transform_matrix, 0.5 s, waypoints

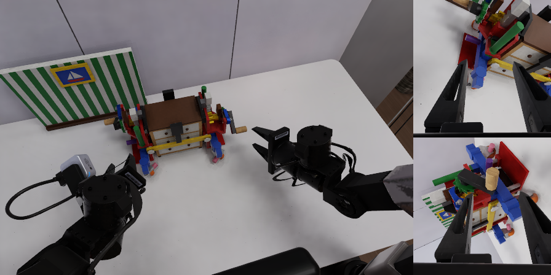R 359 -181 101, 84 33 -43, -46 1 -89, 45. L 343 134 157, 90 -12 -42, 10 -88 46, 45. Camera 58 25 663, 51 -13 -85, -26 -97 0
right matrix: 0.289 -0.455 0.842 0.359 -0.944 0.008 0.328 -0.181 -0.156 -0.890 -0.428 0.101; gripper: 0.045
left matrix: 0.422 0.097 0.901 0.343 0.452 -0.884 -0.116 0.134 0.786 0.457 -0.417 0.157; gripper: 0.045

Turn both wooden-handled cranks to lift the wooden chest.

right matrix: 0.289 -0.457 0.841 0.360 -0.944 0.008 0.329 -0.181 -0.157 -0.889 -0.429 0.101
left matrix: 0.488 0.293 0.822 0.366 0.704 -0.689 -0.172 0.180 0.516 0.663 -0.542 0.157
